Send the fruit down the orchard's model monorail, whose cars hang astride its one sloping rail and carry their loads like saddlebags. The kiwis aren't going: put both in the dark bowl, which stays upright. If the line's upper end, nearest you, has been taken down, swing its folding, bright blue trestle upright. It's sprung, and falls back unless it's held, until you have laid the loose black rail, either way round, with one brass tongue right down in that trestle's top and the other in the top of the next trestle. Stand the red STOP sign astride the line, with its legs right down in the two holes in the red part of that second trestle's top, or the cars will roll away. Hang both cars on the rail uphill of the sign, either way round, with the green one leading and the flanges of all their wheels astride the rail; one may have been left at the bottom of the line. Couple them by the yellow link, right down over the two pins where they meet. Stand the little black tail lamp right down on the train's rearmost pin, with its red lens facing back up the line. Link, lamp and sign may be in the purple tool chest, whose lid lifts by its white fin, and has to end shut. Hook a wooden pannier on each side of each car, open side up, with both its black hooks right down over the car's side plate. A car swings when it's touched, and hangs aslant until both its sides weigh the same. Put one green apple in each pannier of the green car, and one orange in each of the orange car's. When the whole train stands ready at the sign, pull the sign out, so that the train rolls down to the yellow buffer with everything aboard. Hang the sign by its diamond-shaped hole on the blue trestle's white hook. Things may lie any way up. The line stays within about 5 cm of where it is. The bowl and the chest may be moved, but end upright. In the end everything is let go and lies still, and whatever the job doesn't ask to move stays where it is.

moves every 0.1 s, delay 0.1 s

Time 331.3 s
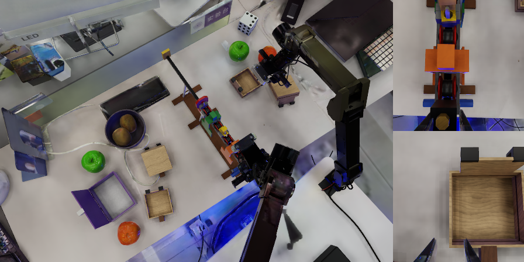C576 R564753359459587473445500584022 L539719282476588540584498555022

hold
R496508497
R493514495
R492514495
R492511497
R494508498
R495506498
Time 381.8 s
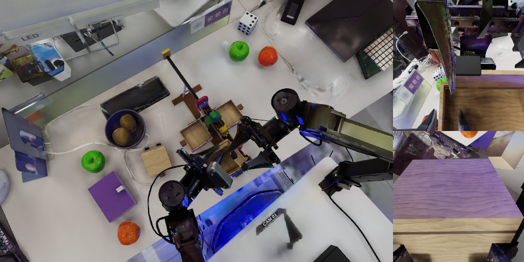C576 R526685274424530442564550442062 L518688285561515578563551441020

L498501502500499501480
L498501502500499501480
L498501502500499501491
L499502501
L499503501
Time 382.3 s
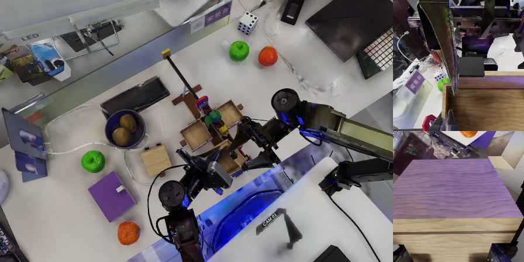C576 R526685274424530442564550442062 L518688285560514578563551442003

L499503501
L499503501
L499502501
L499503501
L499503501
L499503501
L499502501
L499502501
L499502501
L499502501
L500503501
L500502501
L499502501
L499502501
L499502501
L499502501
L499502500
L499502500
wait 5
R500500500500500500515
R500500500500500500515
R500500500500500500513
L501495500
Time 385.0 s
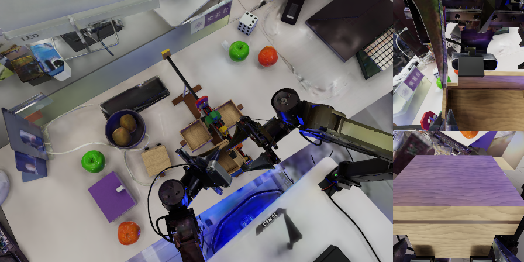C576 R526685275424530442564550442074 L518689285560516579564550441003

L501494500
L502495500
L501495500
L501495500
L501495500
R511496508 L501495500
R522492517 L501495500
R528493525503501500500 L501495499
R528497526505501500500 L501495500
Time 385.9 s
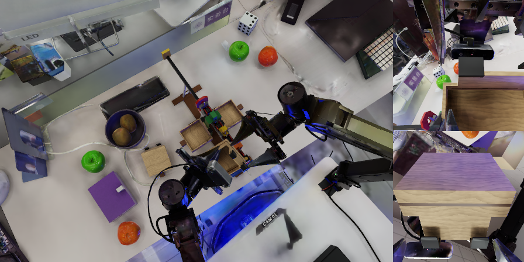C576 R531682279423530443563551442075 L518689285559516579564550442003

R518502517504500499500 L501496499
R510510519509500500500 L501496499
R506516526514502502500 L501496499
R504517525513503501500 L501496499
R503519525515503501500 L499509500496501500498
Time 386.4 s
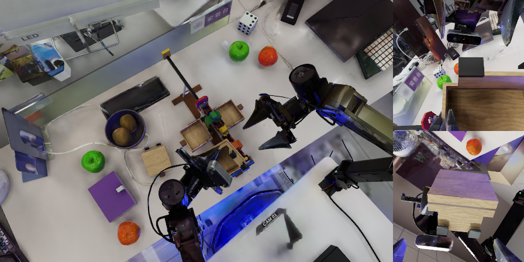C576 R538684290421535450560561448075 L518689285559516579564551442003

R502523530517503500500 L496522501491501501498
R501520525514503500500 L497522501491502501498
R501519524514502499500 L496526500488502501498
R501519526516502499500 L495530501486502502498
R501519525514502499500 L496531500486502501498
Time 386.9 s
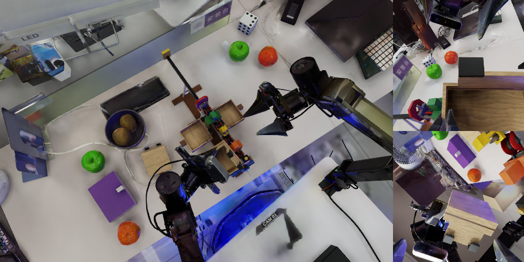C576 R539691301419544462557572462075 L516698286561527575562543434003

R502519526515501498500 L495534500485501501498
R502521529517501498500 L493535500485501502498
R502519526515502497500 L494531500486501502498
R502519526515501497500 L494533499485501501498
R502520529517500497500 L494534500484502501498
